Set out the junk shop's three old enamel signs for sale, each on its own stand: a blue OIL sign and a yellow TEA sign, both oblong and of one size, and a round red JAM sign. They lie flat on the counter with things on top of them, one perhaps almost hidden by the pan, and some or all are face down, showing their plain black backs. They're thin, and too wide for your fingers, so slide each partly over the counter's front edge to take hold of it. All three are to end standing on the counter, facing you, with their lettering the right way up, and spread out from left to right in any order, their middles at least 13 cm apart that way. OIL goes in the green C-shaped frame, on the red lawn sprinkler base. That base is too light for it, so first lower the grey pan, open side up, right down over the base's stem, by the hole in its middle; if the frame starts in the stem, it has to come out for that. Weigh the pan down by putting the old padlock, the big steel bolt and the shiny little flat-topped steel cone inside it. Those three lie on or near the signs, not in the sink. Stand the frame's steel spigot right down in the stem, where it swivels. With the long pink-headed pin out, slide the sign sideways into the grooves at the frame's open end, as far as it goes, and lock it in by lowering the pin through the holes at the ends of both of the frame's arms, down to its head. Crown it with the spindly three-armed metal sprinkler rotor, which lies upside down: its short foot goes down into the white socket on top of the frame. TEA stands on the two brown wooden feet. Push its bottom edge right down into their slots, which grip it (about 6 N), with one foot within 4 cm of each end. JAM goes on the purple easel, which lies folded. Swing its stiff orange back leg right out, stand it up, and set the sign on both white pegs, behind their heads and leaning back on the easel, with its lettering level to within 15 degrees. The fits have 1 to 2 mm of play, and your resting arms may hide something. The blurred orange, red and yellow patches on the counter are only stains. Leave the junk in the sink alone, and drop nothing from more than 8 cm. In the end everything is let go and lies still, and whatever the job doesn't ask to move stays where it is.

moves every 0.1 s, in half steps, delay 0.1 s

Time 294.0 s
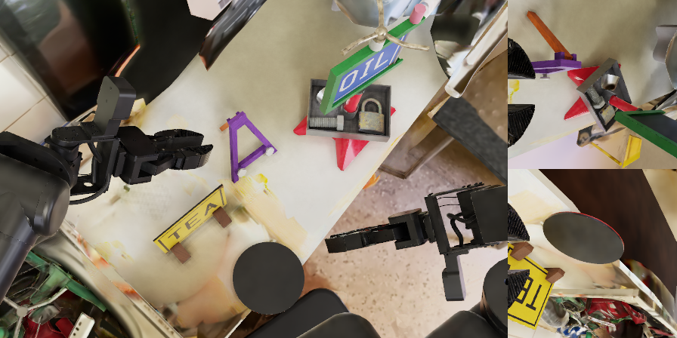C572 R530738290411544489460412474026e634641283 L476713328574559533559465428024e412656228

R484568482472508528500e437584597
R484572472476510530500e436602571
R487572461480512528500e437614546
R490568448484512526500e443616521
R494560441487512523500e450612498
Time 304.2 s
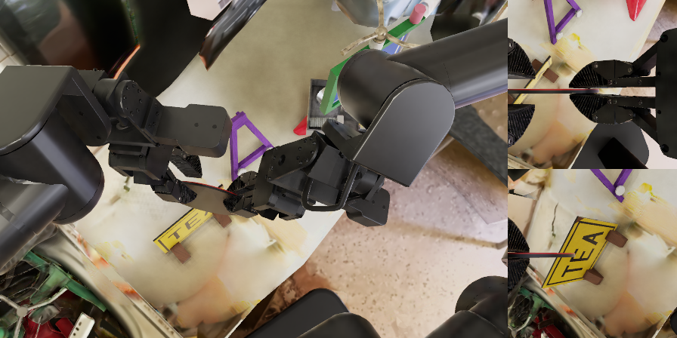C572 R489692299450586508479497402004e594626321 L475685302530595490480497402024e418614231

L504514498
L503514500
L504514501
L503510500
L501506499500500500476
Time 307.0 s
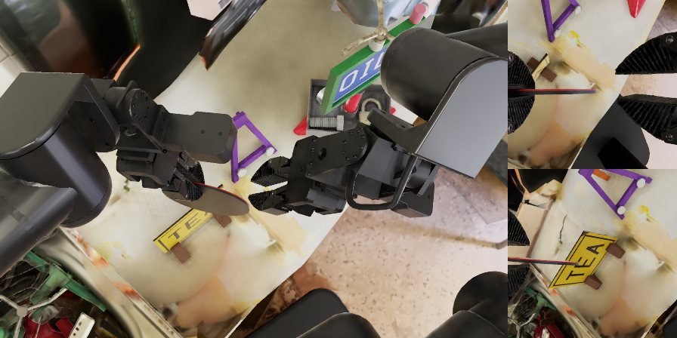C572 R501675299450585515485508401017e603622315 L475688302530595490480496402005e418616232

R530454508517492502500
R507482504506498503500
hold
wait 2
L503500506511512499496
L506498511521522500496
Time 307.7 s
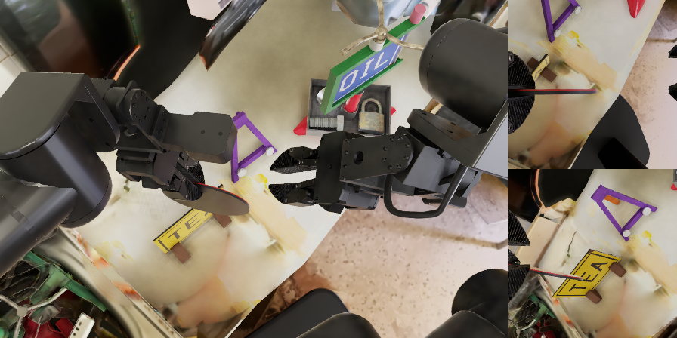C572 R505669300448583519488515402017e607620312 L476688302530595492476500403005e417616231

L508498510525526499496
L509498511525526499496
L508498510524526500496
L508498510524526500496
L506498511525526499496
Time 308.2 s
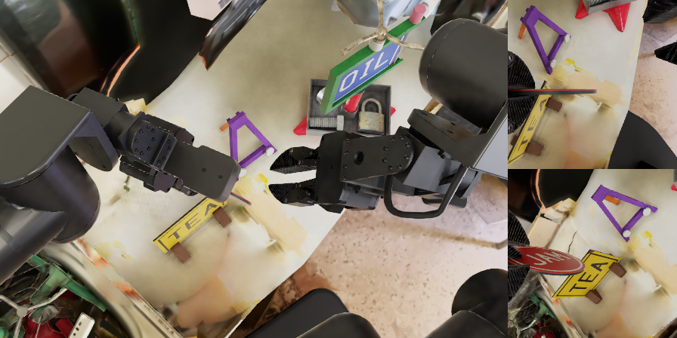C572 R505669300448583519488516402017e607621312 L478687306529595508454521414005e414618228

L506500511525526499496
L509500511524526500496
L509500511524526500496
L508502512524526500496
L505504513524524500496
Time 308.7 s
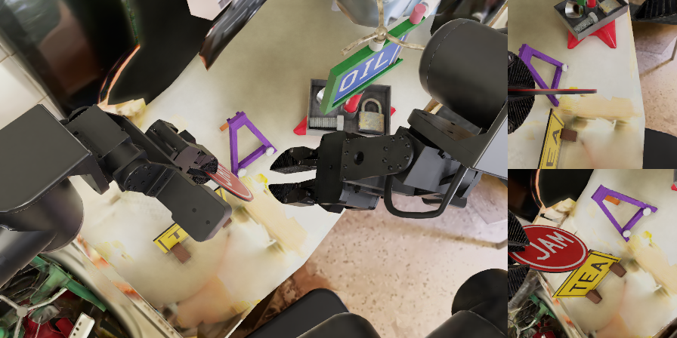C572 R505669300448583519488516402017e607621312 L480687310533591524434541437005e411621224

L506504511525524499496
L506504511525526499496
L506506511524526500496
L505506515524526500496
L505508515524526500496
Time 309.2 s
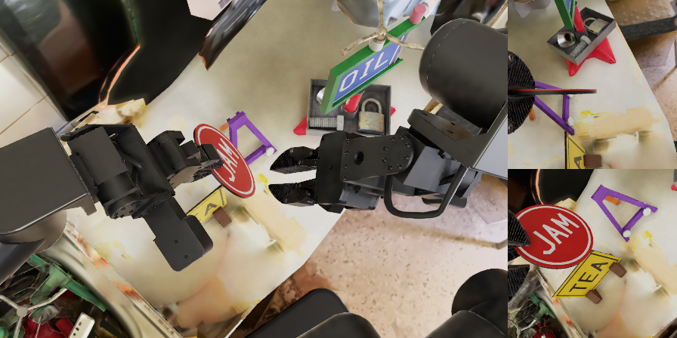C572 R505669300448583519488516402017e607621312 L482688313540584536422552466005e409625223

L504510517524524500496
L504512517525524499496
L504512517525524499496
L502516515524524500496
L504518517524526500496
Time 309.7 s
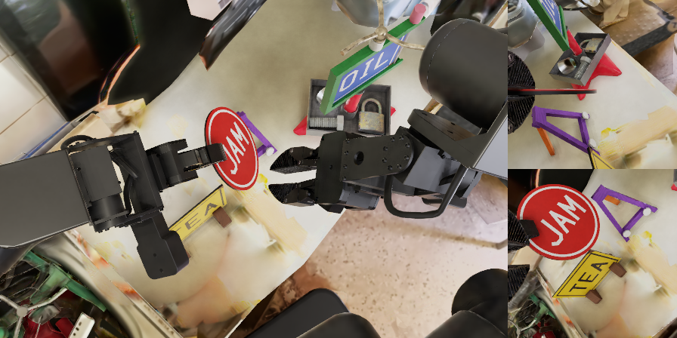C572 R505669300448583519488516402017e607621312 L484690317549576544417556495005e408629223

L502524518524526500496
L504526520523524499496
L507532519523524499496
L505536521524526500496
L504542522524526500496
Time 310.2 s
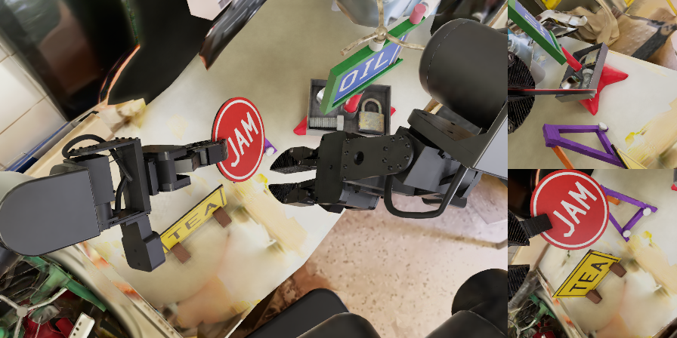C572 R505669300448583519488516402017e607621312 L485697322560565547420553528005e408636224

L503546524524524500496
L503558524524524500496
L504566525523524499496
L501572525521524498496
L498568526518520501496
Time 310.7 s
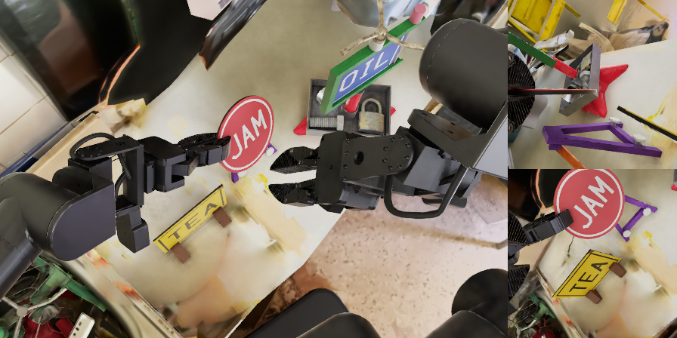C572 R505669300448583519488516402017e607621312 L486711330572553545431542559005e411646228

L498558520513514501496
L499544516511510499496
L498538514508508500496
L499534510506508500496
L500528508506506500496
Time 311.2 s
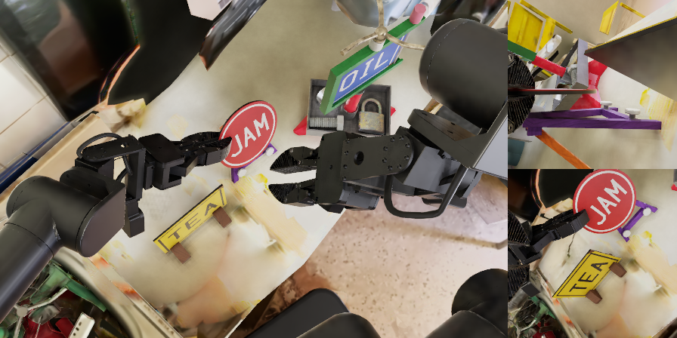C572 R505669300448583519488516402017e607621312 L486720333576550543437537569005e414653232

L498522509506504500496
L497520506
L500516506503504500496
L502516504504504501496
L500518506504504501496
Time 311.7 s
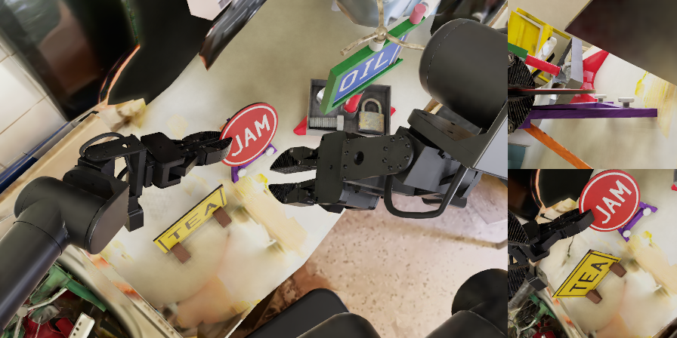C572 R505669300448583519488516402017e607621312 L486724335577548542440533573005e416656234

L499514504
L500508503
hold
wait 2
L499508501
L497514500
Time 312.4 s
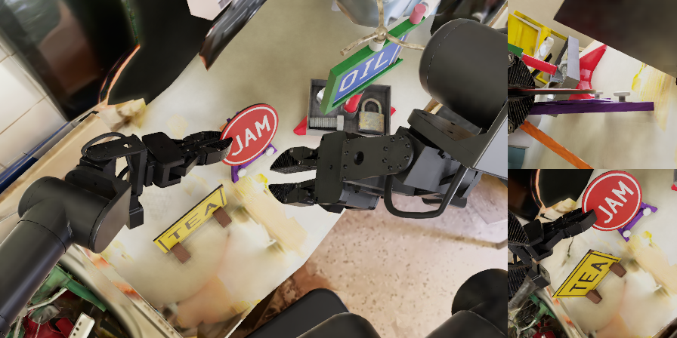C572 R505669300448583519488516402017e607621312 L486726335578547542441533574005e418657235

L496518499
L497516500
L496516502
L497510500
L500510497
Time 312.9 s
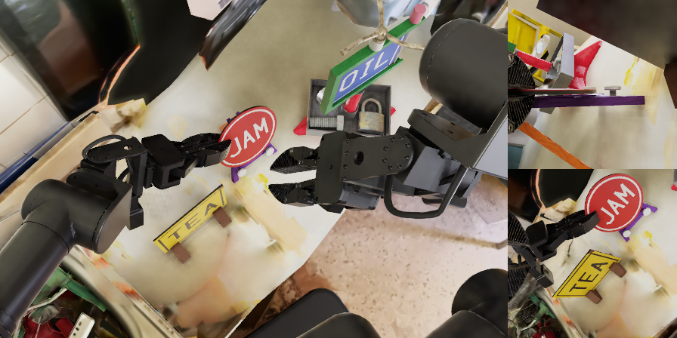C572 R505669300448583519488516402017e607621312 L485730335578548541441533573005e419659235

L503512497
L503516497
L503516497
L501510499
L501504499
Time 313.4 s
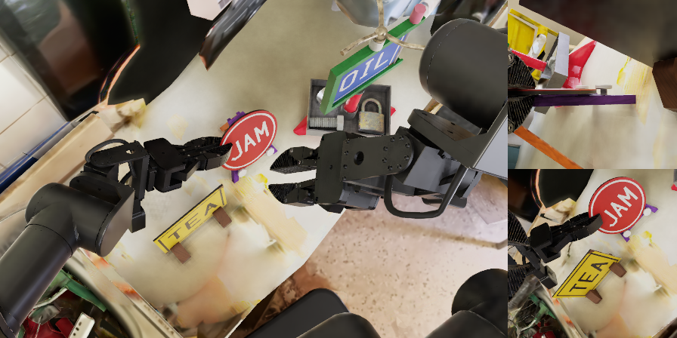C572 R505669300448583519488516402017e607621312 L485732335578548541441533574005e419661235

hold
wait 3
L500500500501500501514
L499500501501500501508
L497500500500500500506
hold
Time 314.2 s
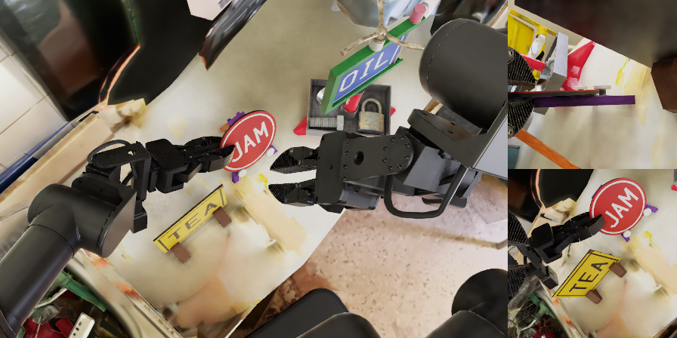C572 R505669300448583519488516402017e607621312 L486732335578548542441532574012e419661235

hold
hold
L486494495
L473488489496500499500
L462480482
L459476479
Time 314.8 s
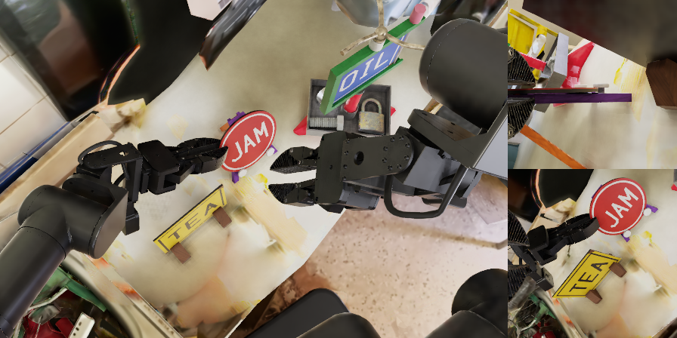C572 R505669300448583519488516402017e607621312 L481730333578548541441534573012e417658233

L458466489
L459460501
L463452496
L461454484
L465454476
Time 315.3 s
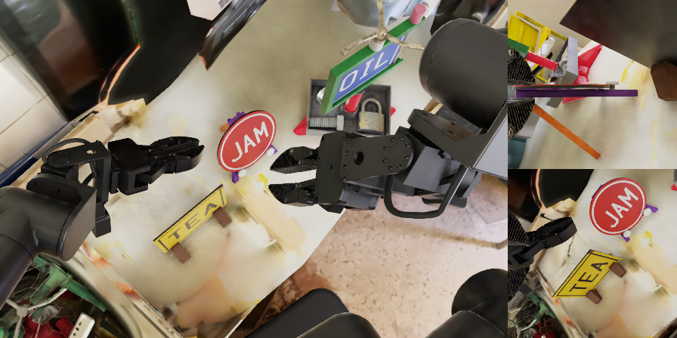C572 R505669300448583519488516402017e607621312 L470721330578548541441534573012e412652229

L466454475
L481472485
L496490496
L506500497
hold
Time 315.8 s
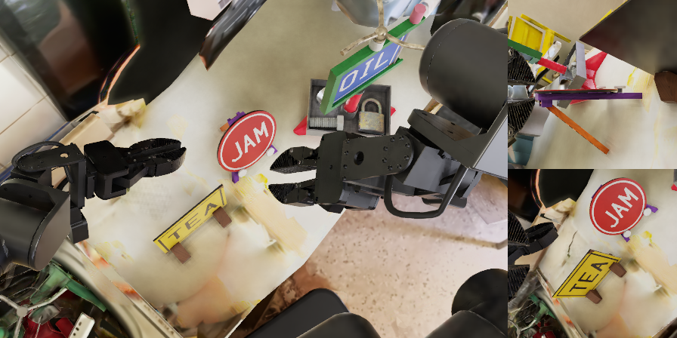C572 R505669300448583519488516402017e607621312 L466715327578548541441534573012e408648224

hold
hold
hold
hold
hold
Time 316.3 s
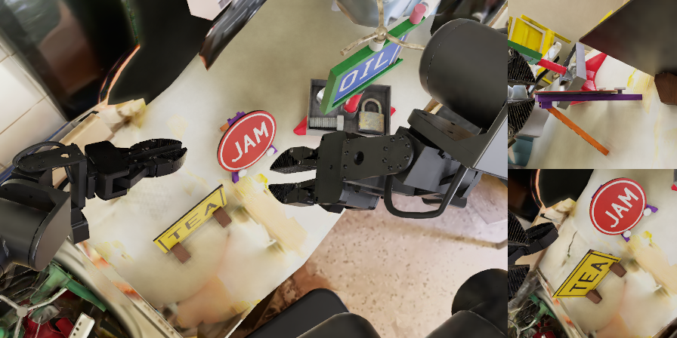C572 R505669300448583519488516402017e607621312 L466715327578548541441534573012e408648224

hold
hold
hold
hold
hold
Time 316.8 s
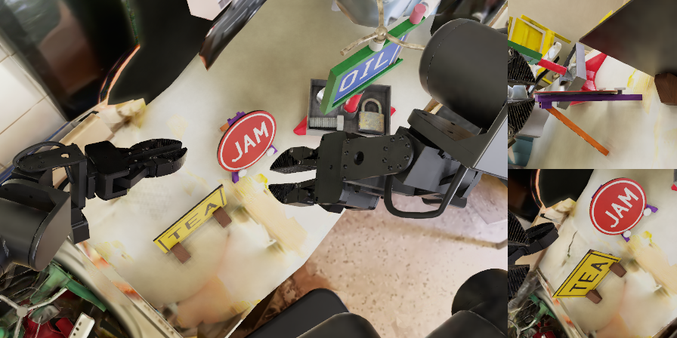C572 R505669300448583519488516402017e607621312 L466715327578548541441534573012e408648224

hold
hold
hold
hold
hold
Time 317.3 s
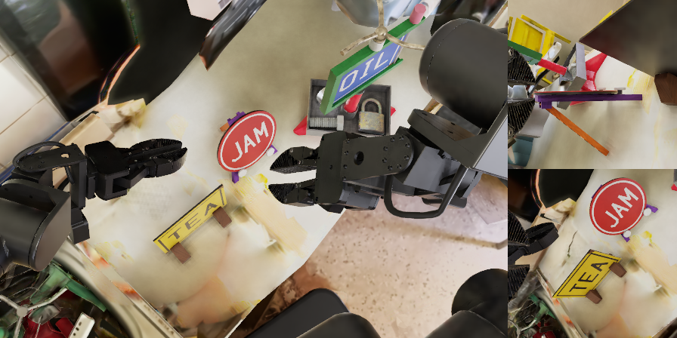C572 R505669300448583519488516402017e607621312 L466715327578548541441534573012e408648224

done
